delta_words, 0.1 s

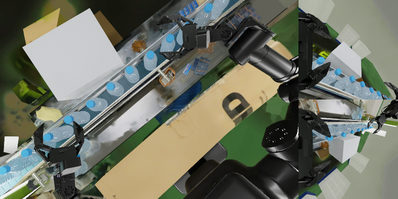R 17 636 259, -93 36 3, -16 -49 86, 95. L -334 619 -39, -28 33 90, 77 64 0, 95. Camera 1082, 0 100 5, 100 0 0

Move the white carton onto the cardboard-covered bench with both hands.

R left 42 up 22 away 33 tipaway 6 ccw 5 tipright 3 L left 47 up 18 away 29 tipnear 4 cw 7 tipleft 5
